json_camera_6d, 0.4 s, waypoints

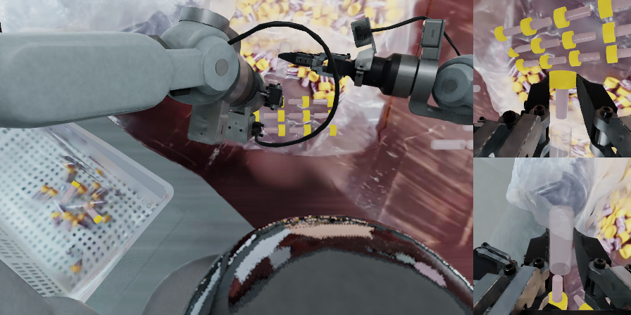R 88 -181 717, -93 -23 30, 35 -25 90, 20. L 70 -102 739, 41 2 91, -88 -26 40, 22. Camera 1233, 0 -29 -96
{"right": {"position": [0.088, -0.181, 0.717], "rotation": [0.136, -0.940, -0.313, 0.353, -0.249, 0.902], "gripper": 0.020}, "left": {"position": [0.070, -0.102, 0.739], "rotation": [-0.247, 0.965, 0.092, -0.877, -0.263, 0.403], "gripper": 0.022}}

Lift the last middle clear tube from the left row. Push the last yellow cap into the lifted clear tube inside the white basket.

{"right": {"position": [0.086, -0.182, 0.715], "rotation": [0.136, -0.940, -0.313, 0.350, -0.250, 0.903], "gripper": 0.000}, "left": {"position": [0.076, -0.145, 0.726], "rotation": [-0.249, 0.964, 0.093, -0.876, -0.265, 0.402], "gripper": 0.000}}
